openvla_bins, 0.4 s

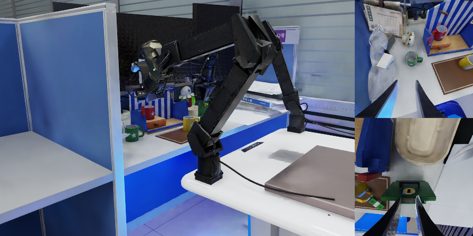R 125 -94 1381, -12 94 33, 58 -21 79, 24. L -115 -59 998, -40 46 79, 85 -12 51, 29. Camera 365, 0 -97 -25

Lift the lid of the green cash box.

121 127 133 119 132 117 65 128 128 128 128 128 128 88
